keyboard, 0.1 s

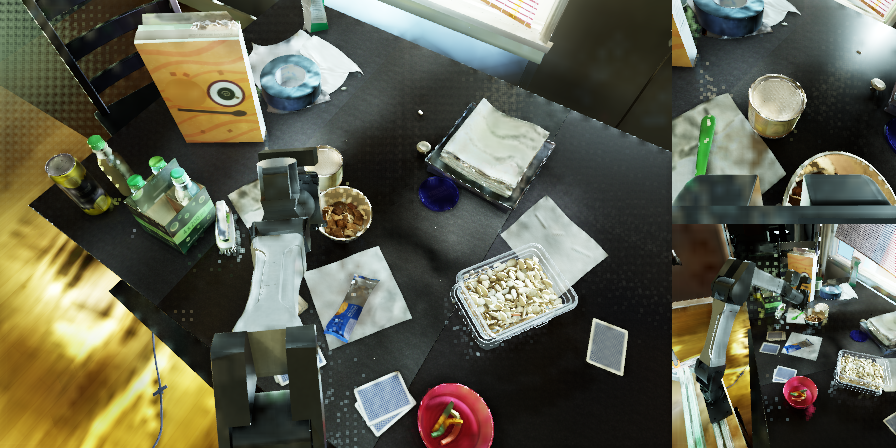R -51 706 427, 19 62 76, 98 -19 -9, 4. Camera 805, -1 87 49, 100 1 0

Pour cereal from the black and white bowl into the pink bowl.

> d4 r8 s8 x4
